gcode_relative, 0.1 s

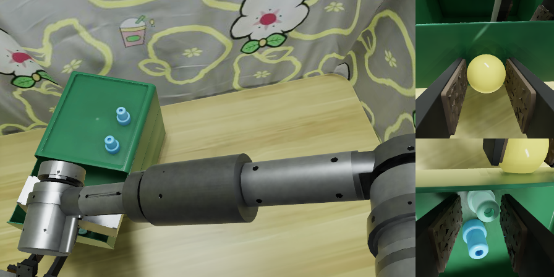R 366 255 198, 12 21 -97, 40 88 24, 31. L 333 302 196, 81 -40 -42, -44 -90 0, 31. Camera 132 64 897, 45 -10 -89, -22 -98 0

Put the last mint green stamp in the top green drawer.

T1 G91 G1 X0.0 Y0.0 Z0.0 A0.0 B0.0 C0.0 S30.9
T2 G91 G1 X0.0 Y0.0 Z0.0 A0.0 B0.0 C0.0 S20.2
